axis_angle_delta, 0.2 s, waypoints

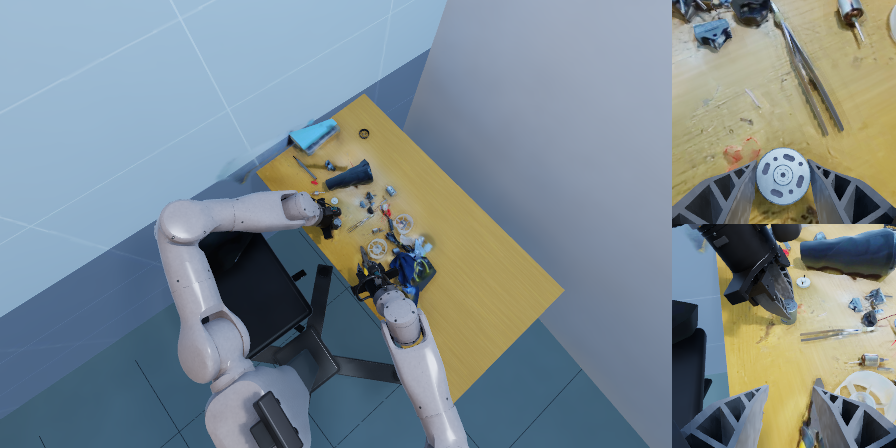R 414 166 153, 16 73 -67, 98 -21 0, 24. L 445 350 23, 45 -20 -87, -41 -91 0, 28. Camera 259 83 1136, 16 23 -96, 81 -59 -1

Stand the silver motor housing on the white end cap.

right position: 0.0 0.0 0.0; gripper: 2.4
left position: 0.0 0.1 1.7; rotation: -0.71 -0.51 0.49 0.3; gripper: 0.0
